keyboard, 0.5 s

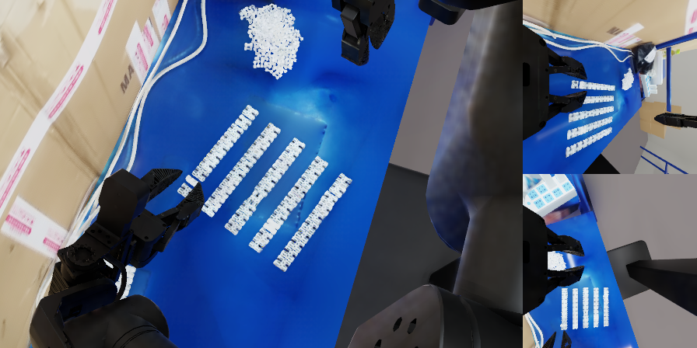R 149 836 433, 14 98 -11, -60 0 -80, 25. L -111 946 273, 44 60 67, 84 0 -55, 30. Camera 987, 0 96 29, 100 0 0

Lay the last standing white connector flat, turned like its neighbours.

L> f6
